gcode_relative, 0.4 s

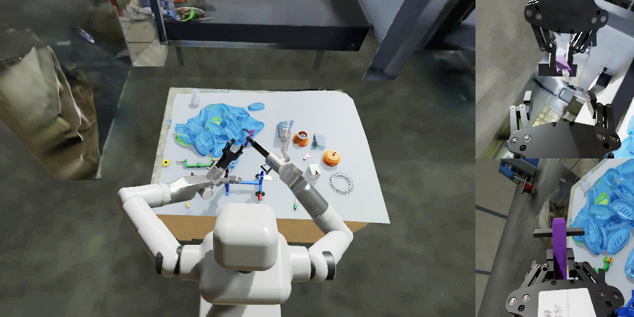R 516 -22 341, 77 60 -19, 19 -51 -84, 15. L 509 33 309, 67 -59 46, 10 -53 -84, 69. Camera -122 19 1243, 51 1 -86, 3 -100 1

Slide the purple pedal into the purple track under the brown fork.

T1 G91 G1 X0.0 Y0.0 Z0.0 A0.0 B0.0 C0.0 S0.0
T2 G91 G1 X5.3 Y-8.2 Z4.8 A1.6 B-5.9 C-1.3 S69.3
